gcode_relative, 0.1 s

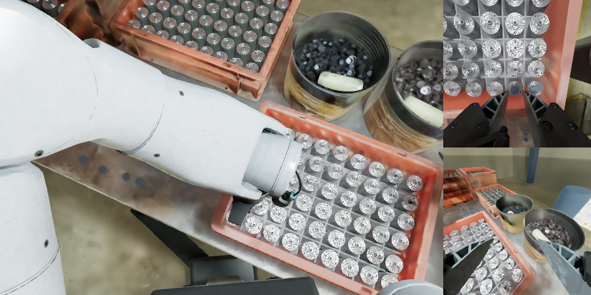R 251 -413 278, 78 28 -56, 35 -94 1, 78. L 223 -47 126, -1 0 -100, -89 46 1, 25. Camera 102 7 793, 33 -2 -95, -8 -100 0

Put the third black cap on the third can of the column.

T2 G91 G1 X3.3 Y11.6 Z12.9 A0.1 B-0.2 C-0.1 S30.1
